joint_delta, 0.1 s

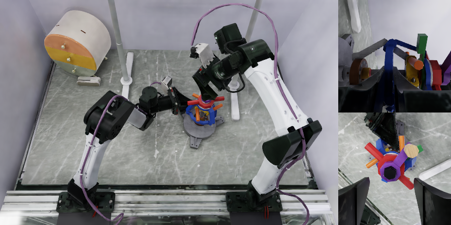R joints 25 101 116 -79 -15 -26, 323 -125 271, 27 41 -87, 82 -58 -1, 73. L joints -33 130 61 69 41 -89, 355 -93 122, 28 -96 2, -1 1 100, 12. Camera -175 42 954, 51 -4 -86, -1 -100 4

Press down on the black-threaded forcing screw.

R505488456532506504501 L500500500500500500488
